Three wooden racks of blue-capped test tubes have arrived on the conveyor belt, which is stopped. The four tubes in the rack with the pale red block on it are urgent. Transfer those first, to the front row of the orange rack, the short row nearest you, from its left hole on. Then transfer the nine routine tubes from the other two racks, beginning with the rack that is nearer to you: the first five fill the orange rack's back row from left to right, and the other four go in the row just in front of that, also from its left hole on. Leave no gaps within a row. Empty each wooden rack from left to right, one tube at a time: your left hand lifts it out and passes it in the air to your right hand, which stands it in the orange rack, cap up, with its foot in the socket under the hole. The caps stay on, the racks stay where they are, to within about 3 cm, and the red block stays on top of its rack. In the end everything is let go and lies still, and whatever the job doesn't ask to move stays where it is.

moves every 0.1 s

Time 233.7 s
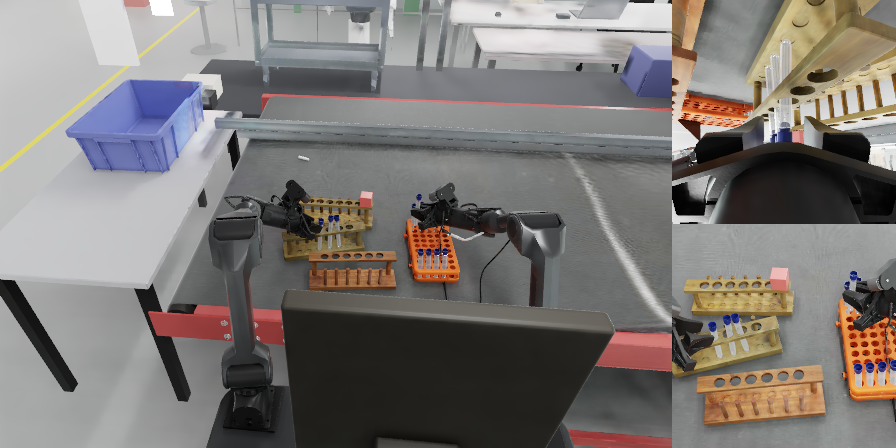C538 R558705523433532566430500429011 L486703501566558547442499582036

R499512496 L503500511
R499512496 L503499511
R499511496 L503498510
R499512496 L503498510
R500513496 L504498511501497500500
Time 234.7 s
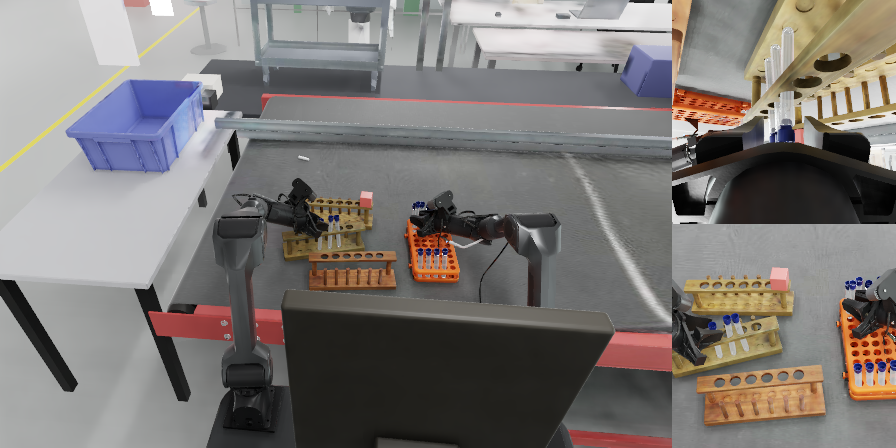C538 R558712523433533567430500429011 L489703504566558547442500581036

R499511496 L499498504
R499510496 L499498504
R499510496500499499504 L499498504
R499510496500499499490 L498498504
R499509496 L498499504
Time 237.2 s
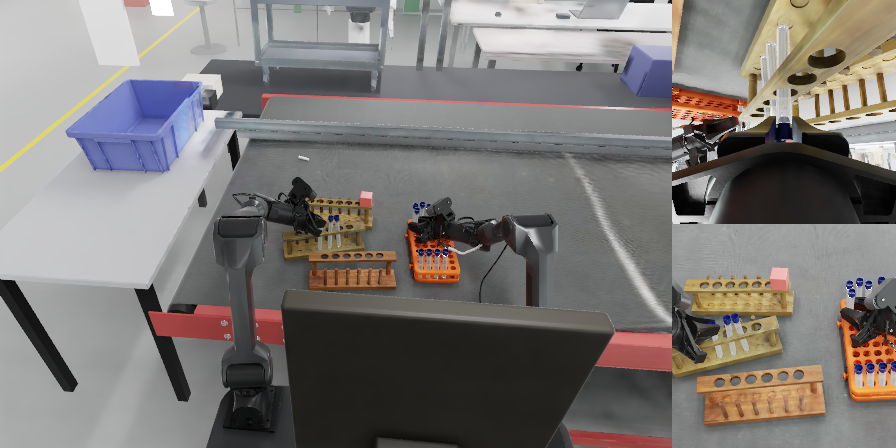C538 R558717522433533566430499429019 L489703505566557548441500581014

R516494489 L500479499
R519477483 L499465499
R522461482 L499453498
R512447480 L499447497
R502443477500499501500 L498446497
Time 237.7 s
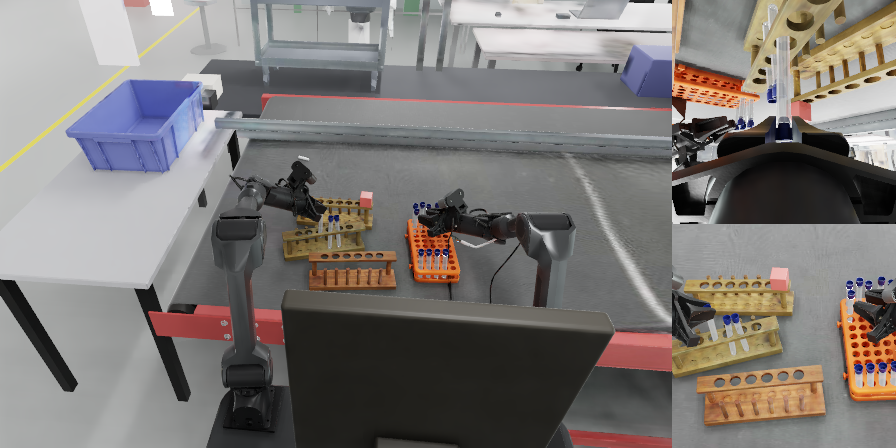C538 R563702515431531565431502427019 L490688505567557547443500582014

R485453471498498501500 L498445491
R473465467497497500500 L498442486
R468479469497497500500 L511456488
R470486474497498500500 L524470494501499500500
R475491479496500499500 L534482500
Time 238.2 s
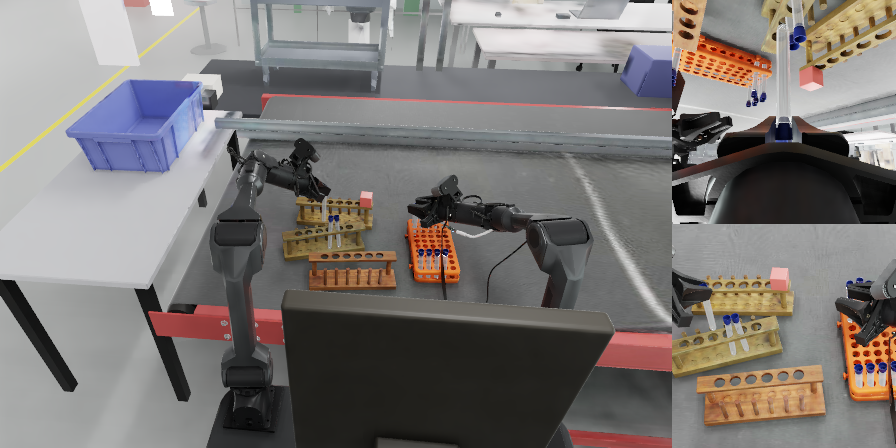C538 R550684501425529559439502421019 L494671500568558544445501584014

R482495486496501499513 L540490503502500499500
R487498491496502499513 L542495507
R491501494496503499506 L540497512503498499500
R497506499496504499500 L540498515503498499500
R502509504497504499500 L541498515504498499500
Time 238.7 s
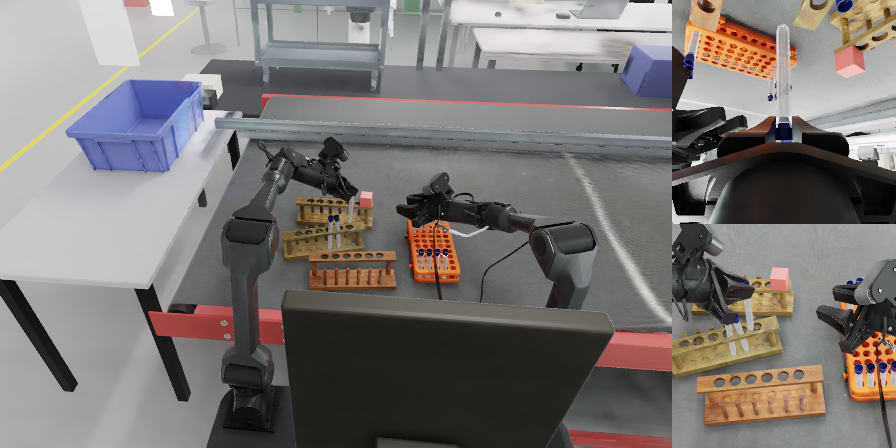C538 R543679495422529556442502419031 L513671499571559538451503587014

R505512508497505498500 L540497515504497499500
R506512508497505498500 L538495514504497499500
R506512509497505499500 L533493514505496499500
R506511508497505499500 L528492514505496499500
R505510507497504499500 L523491514506496498500
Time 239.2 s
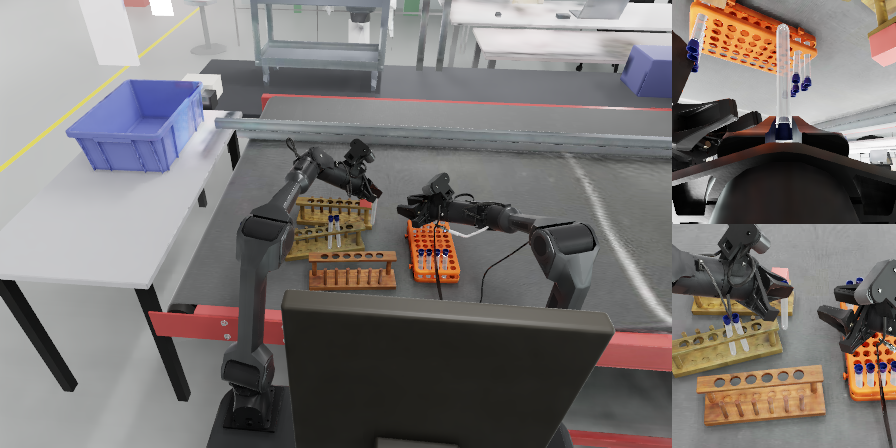C538 R544680496424530558440501420031 L528673499572560534454504589014

R503509506497503499500 L518490514506495498500
R501507504 L515489514506495498500
R500504502 L512488514506495498500
L510487513507495498500
L509487512507495498500
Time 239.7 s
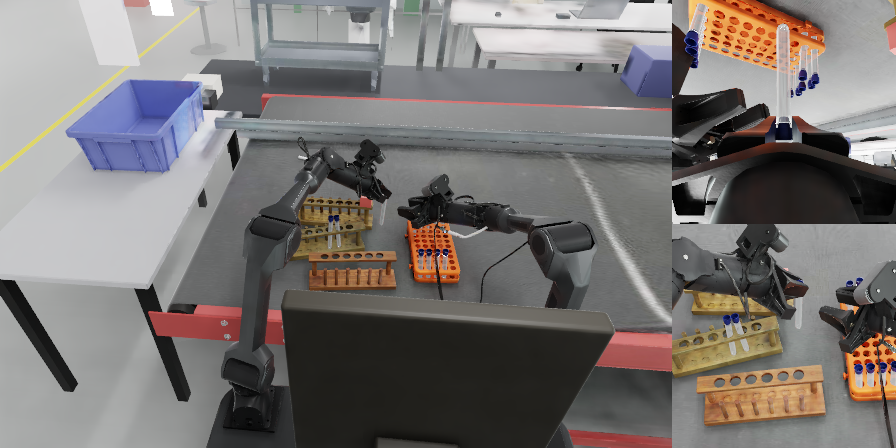C538 R545682497426532559438500421031 L533674500572561533455504589014

L509487512507495498500
L509486513507495498500
L507486513507495497500
L504485512507495497500
L502485511507495498500
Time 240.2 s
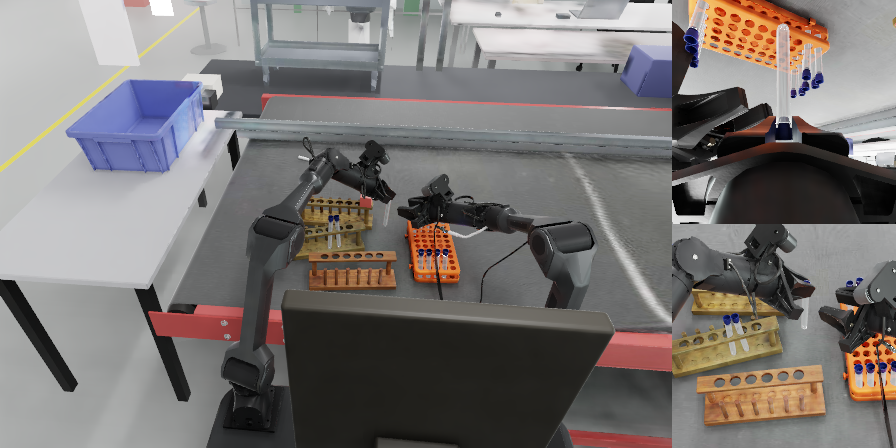C538 R545682497426532559438500422031 L536675500572561533456504590014

L502484511507494497500
L502485511507494497500
L501485511507495497500
L500487510506495498500
L499489508505496499500
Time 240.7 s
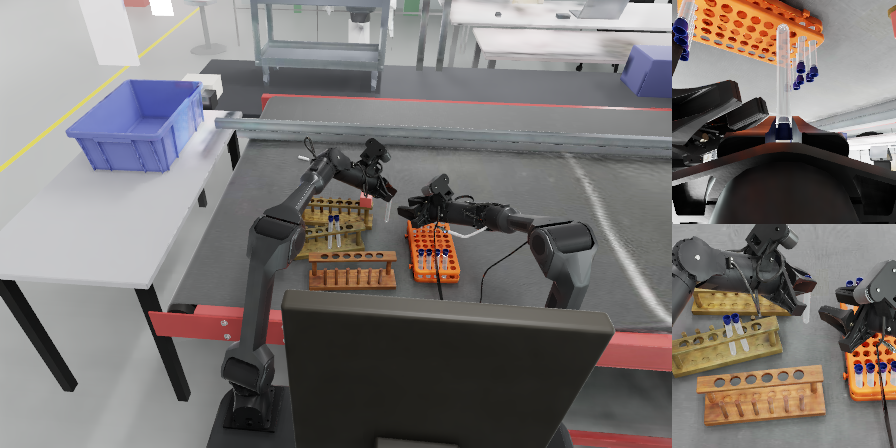C538 R545682497425532559438500421031 L536674502572559537453502588014

L499490505504497499500
L499492502
L499494501
hold
hold
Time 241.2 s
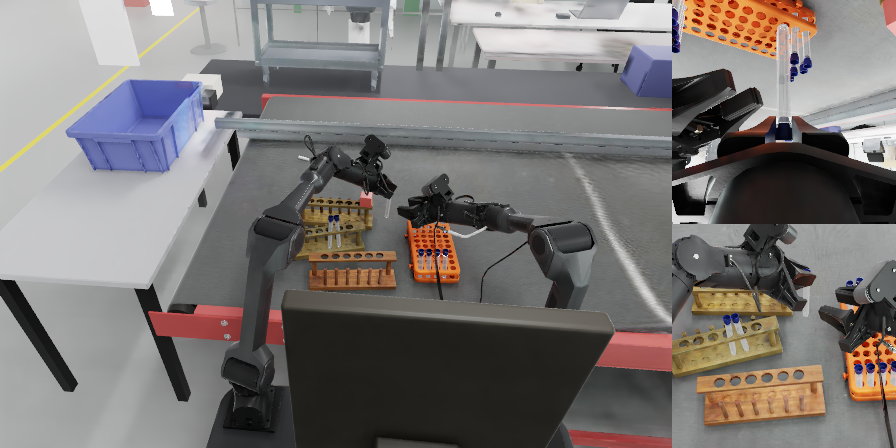C538 R545682497425532559438500421031 L536671503572557540451499587014

hold
R493498504 L499501500501500498500
R486496508 L499500501502500496500
R480496512 L499500501501500497500
R478496515 L498499501
R481498515 L497499501
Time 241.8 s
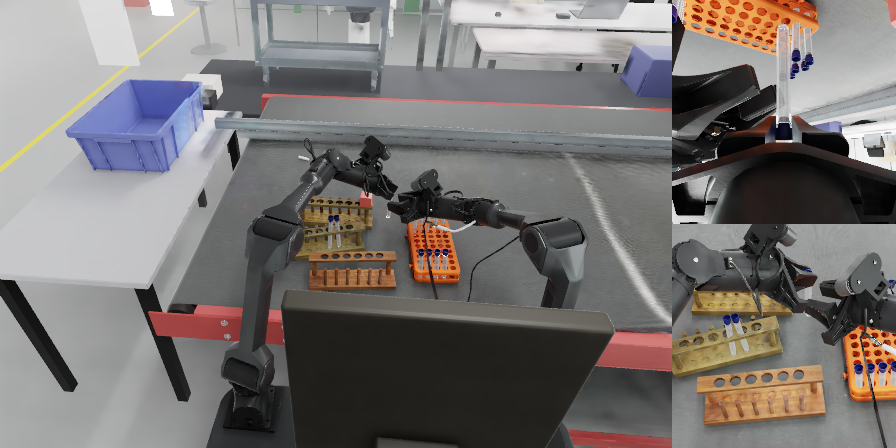C538 R537681500425531558439500421031 L537671503573555541452499588014

R485499514 L497500501
R493499509 L497500501
R498499505 L498501501
R502498502501501500476
R502497502501501500476
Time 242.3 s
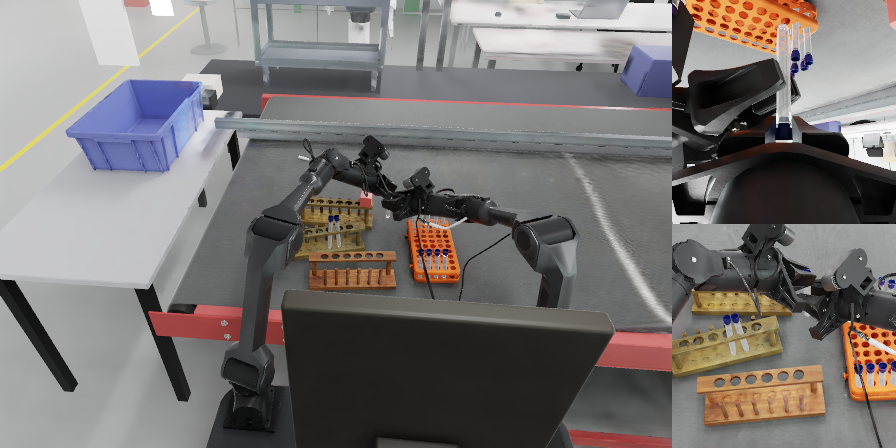C538 R534682503425532558439499421015 L536671503573555541451500587014

R503497501502501499489
R502496500
R502497501
R502497500
R501497500 L500500500500500500523
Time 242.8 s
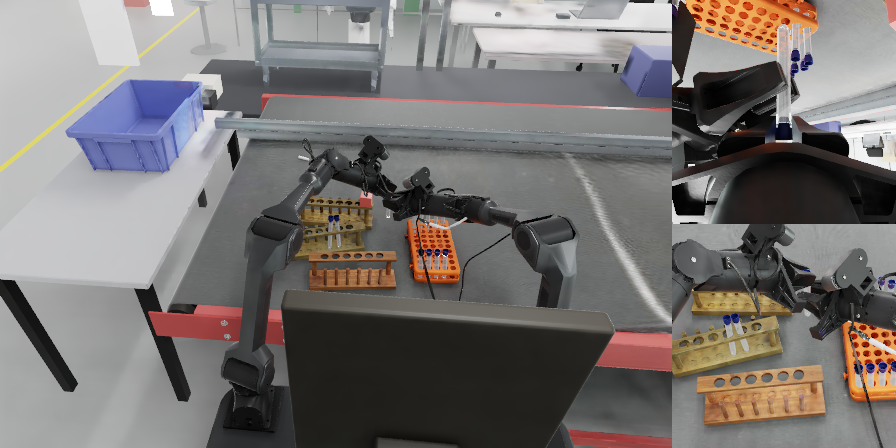C538 R534682503425532558439500421012 L536671503573555541451500587019

R501497500 L500500500500500500522
R501497500 L500500500500500500512
R500497499
R500498499
hold
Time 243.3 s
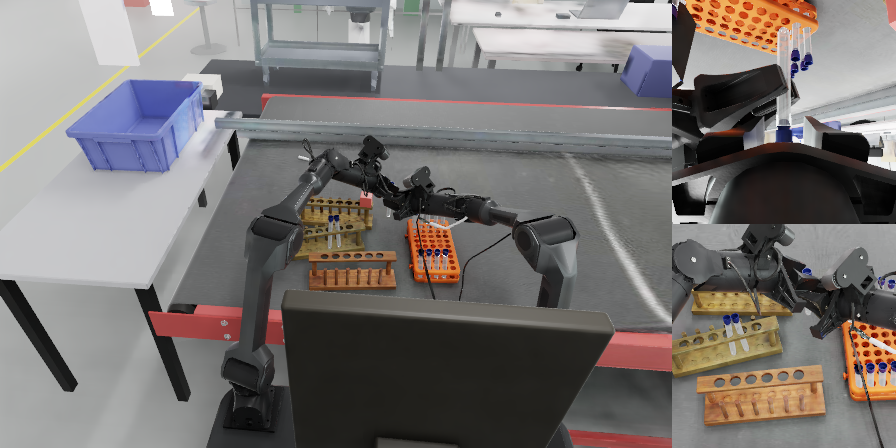C538 R535681504425532559438501421012 L536671503573554541451500587035

L492497496
L484495492
L473501492
L466509494
L469514495499500501500
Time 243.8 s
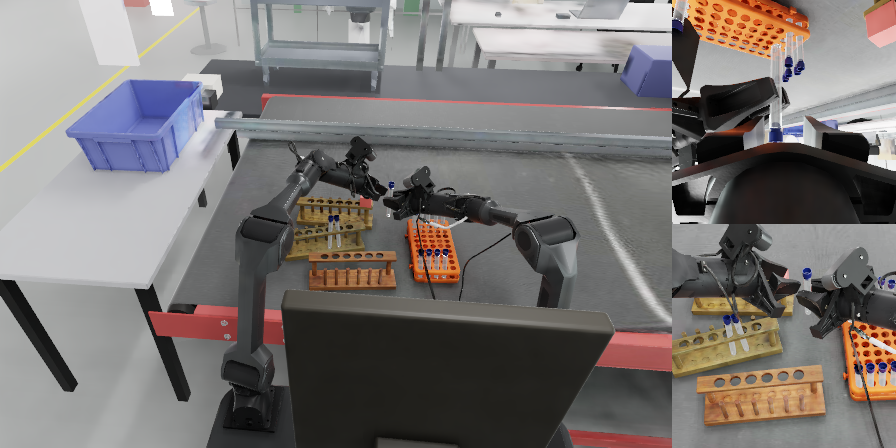C538 R535681504425531559438501421012 L527671501573554542450499587035

R507501503 L469520498
R513502505499501500490 L469524499
R516502506 L470525499499501501500
R526504509499502500490 L469527500
R532505511499502500490 L468527499498501501500
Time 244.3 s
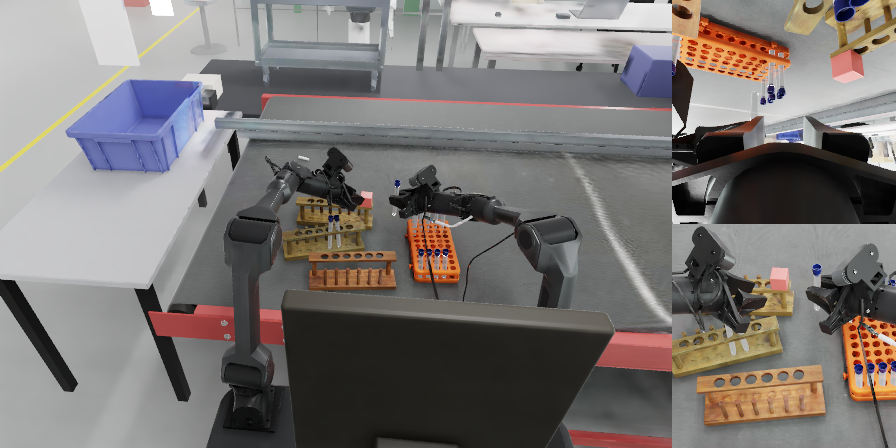C538 R540681506427532561436501423012 L512679502571555544448498586035

R535506512499503500490 L470526498497502501500
R537507512 L470527497497502501500
R538509513499502500490 L471528495496503500500
R537510513499502500490 L473529493496504499500
R538514514498502500490 L475530493495505499500
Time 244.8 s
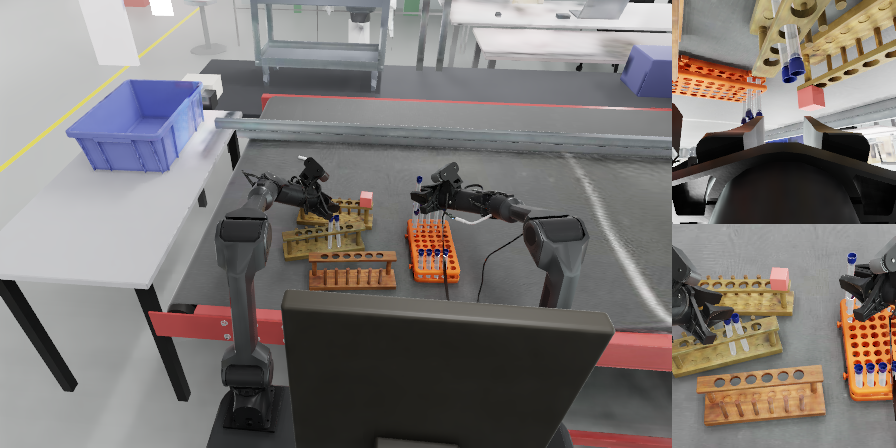C538 R556682512430531565432501426012 L496688505567556548445494583035

R539516516498502500490 L476534492495505499500
R535514515499502500490 L481534492494505498500
R526524513 L492534492493506497500
R517532511499501500490 L503532492493506497500
R511533509 L510528490494507496500
